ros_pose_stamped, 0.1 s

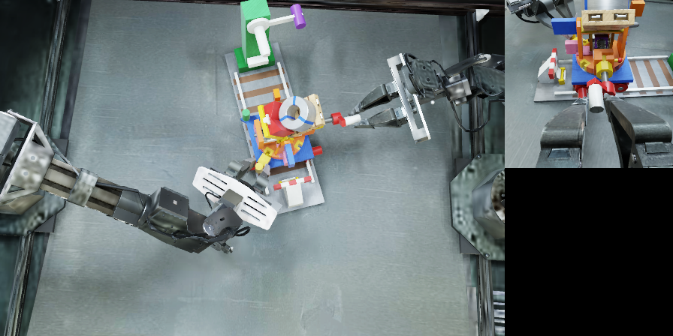R 126 -168 120, -26 89 -38, 96 28 0, 14. L 39 1 85, 65 -35 -68, -47 -88 1, 15. Camera -184 7 948, 25 1 -97, 5 -100 1
right_pose: {position: {x: 0.1265, y: -0.1683, z: 0.1203}, orientation: {x: -0.497, y: -0.666, z: -0.332, w: 0.446}}
right_gripper: {position: 0.0138}
left_pose: {position: {x: 0.0388, y: 0.0010, z: 0.0853}, orientation: {x: 0.889, y: -0.220, z: 0.389, w: 0.101}}
left_gripper: {position: 0.0153}

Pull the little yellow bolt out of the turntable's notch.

right_pose: {position: {x: 0.1359, y: -0.1670, z: 0.1233}, orientation: {x: -0.500, y: -0.663, z: -0.334, w: 0.445}}
right_gripper: {position: 0.0093}
left_pose: {position: {x: 0.0387, y: 0.0008, z: 0.0854}, orientation: {x: 0.889, y: -0.220, z: 0.389, w: 0.101}}
left_gripper: {position: 0.0148}
